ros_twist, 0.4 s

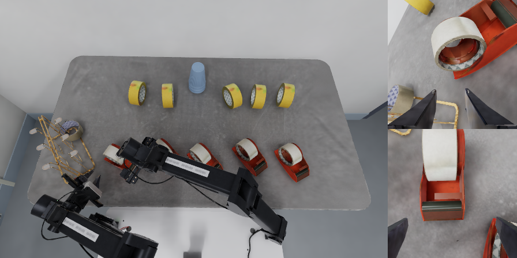R 237 208 113, 26 46 -85, 88 -47 1, 88. L 181 360 101, 84 -13 -52, -50 -52 -69, 28. Camera 0 1 907, 42 -1 -91, 1 -100 1

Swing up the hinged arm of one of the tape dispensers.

right_twist: {linear: {x: 0.005, y: 0.029, z: -0.023}, angular: {x: -0.06, y: 0.04, z: 0.07}}
right_gripper: {position: 0.088}
left_twist: {linear: {x: 0.000, y: 0.000, z: 0.000}, angular: {x: 0.00, y: 0.00, z: 0.00}}
left_gripper: {position: 0.028}
